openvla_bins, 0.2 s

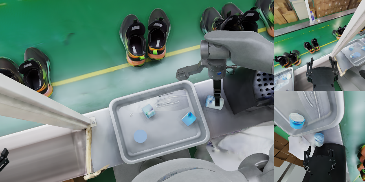R 313 17 879, 29 56 78, 20 -83 52, 70. L -380 160 581, 6 -67 74, 99 10 0, 70. Camera 942, 0 -22 -98

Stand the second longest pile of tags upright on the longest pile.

127 128 128 128 128 128 255 128 128 128 128 128 128 255
